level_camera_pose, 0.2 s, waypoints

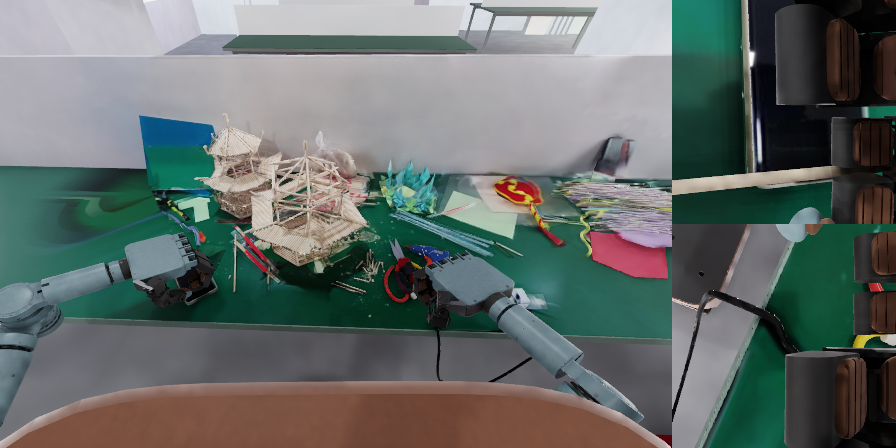R 198 521 288, -4 98 -19, -5 -19 -98, 24, tips -73 -78 104, -74 -110 110, -51 -122 109, -14 -82 62, 5 -92 53. L -330 558 353, -7 99 -11, 52 13 84, 6, tips -72 87 95, -66 98 98, -44 110 99, -12 82 61, 8 91 52. Base. Camera 601, 0 70 72, 100 0 0
R549630322496598481495481402024t500500500i500500500m500500500r500500500l500500500 L417640338493599489552513584006t500500500i500500500m500500500r500500500l500500500 B500500500

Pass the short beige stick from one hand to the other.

L412640340493599488548514587006 B500500501
